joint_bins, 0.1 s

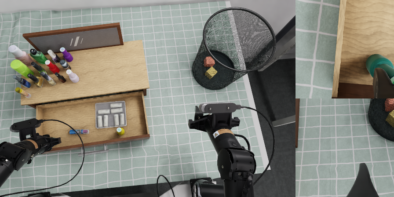R joints -10 48 -37 11 38 -12, 254 -305 215, 71 -3 -71, -3 -100 0, 54. L joints -21 71 -33 10 42 -35, 216 245 76, 25 2 -97, 13 -99 1, 16. Camera 124 -103 842, 28 -3 -96, -9 -100 1

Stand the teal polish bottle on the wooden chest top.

128 128 128 128 128 128 140 133 128 112 126 139 136 0
